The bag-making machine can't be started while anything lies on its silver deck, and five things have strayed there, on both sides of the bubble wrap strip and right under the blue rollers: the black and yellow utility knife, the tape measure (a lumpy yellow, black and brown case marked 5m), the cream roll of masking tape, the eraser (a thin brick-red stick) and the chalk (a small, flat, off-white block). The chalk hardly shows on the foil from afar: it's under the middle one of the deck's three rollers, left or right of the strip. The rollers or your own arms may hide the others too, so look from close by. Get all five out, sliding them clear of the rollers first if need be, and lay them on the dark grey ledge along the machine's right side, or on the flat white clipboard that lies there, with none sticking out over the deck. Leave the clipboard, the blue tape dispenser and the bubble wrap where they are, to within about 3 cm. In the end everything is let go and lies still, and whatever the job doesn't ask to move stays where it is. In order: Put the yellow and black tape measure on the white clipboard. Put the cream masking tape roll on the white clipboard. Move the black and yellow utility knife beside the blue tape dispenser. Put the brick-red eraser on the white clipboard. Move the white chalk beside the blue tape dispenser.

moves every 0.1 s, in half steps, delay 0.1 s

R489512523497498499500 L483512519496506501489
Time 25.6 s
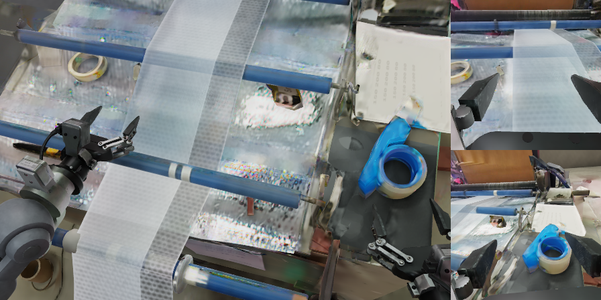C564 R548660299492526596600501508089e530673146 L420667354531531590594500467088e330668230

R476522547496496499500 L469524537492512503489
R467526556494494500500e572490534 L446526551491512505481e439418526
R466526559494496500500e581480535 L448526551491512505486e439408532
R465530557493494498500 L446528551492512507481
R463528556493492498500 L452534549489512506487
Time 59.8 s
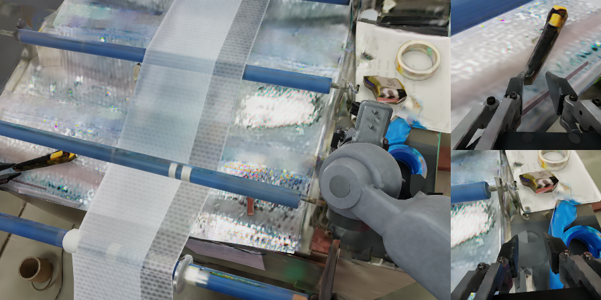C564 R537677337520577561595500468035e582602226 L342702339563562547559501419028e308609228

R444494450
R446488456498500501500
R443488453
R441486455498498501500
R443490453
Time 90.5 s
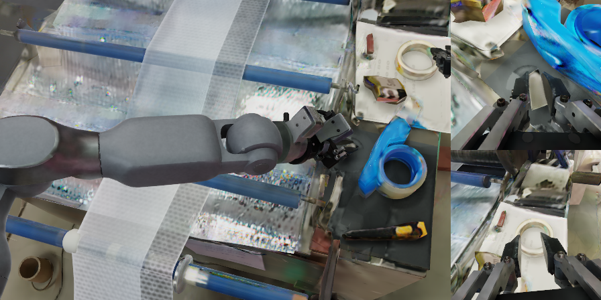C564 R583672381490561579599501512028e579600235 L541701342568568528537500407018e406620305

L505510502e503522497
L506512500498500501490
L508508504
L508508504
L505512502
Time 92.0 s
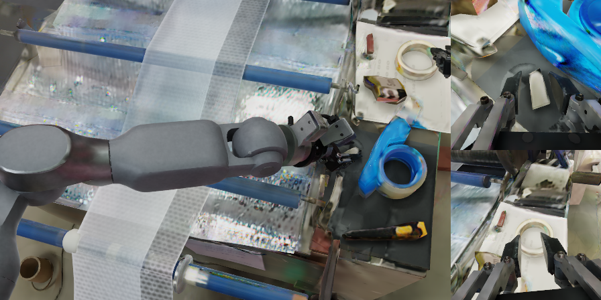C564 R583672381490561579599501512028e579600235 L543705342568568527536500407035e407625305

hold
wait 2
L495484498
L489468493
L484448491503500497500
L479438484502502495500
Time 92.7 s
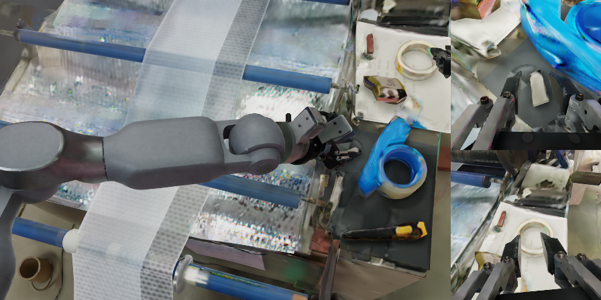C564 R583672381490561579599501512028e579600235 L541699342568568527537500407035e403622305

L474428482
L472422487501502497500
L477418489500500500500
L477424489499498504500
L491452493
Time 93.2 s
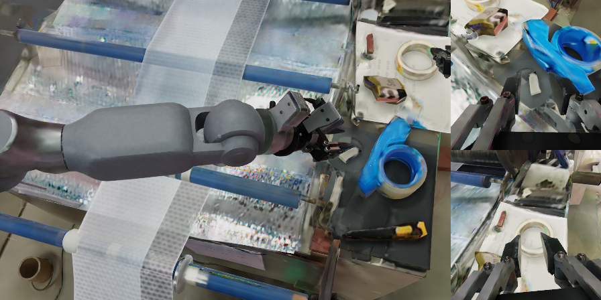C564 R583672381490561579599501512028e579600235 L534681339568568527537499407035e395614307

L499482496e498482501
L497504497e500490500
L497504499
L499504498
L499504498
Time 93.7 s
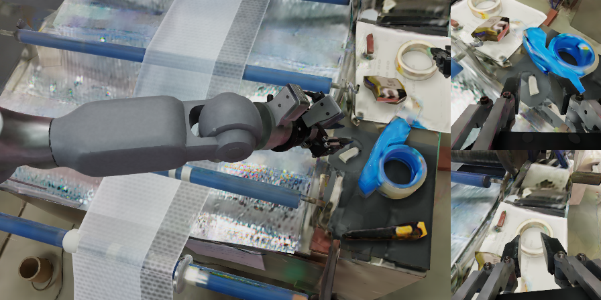C564 R583672381490561579599501512028e579600235 L533678339568568527537500407035e394611307

hold
hold
hold
hold
hold
hold
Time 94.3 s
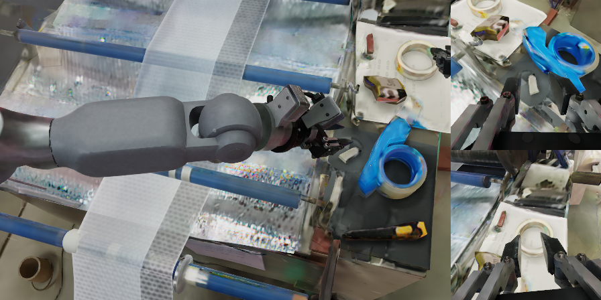C564 R583672381490561579599501512028e579600235 L533679338568568527537500407035e394611307

hold
hold
hold
hold
hold
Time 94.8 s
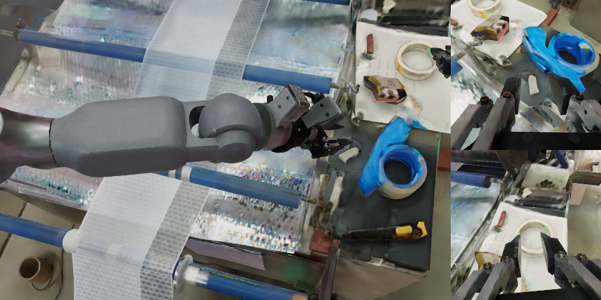C564 R583672381490561579599501512028e579600235 L533679338568568527537500407035e394611307

hold
hold
hold
hold
hold
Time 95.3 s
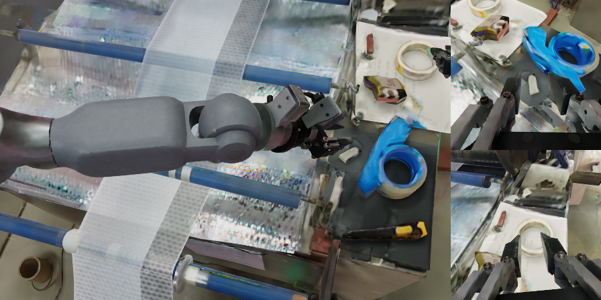C564 R583672381490561579599501512028e579600235 L533679338568568527537500407035e394611307

done
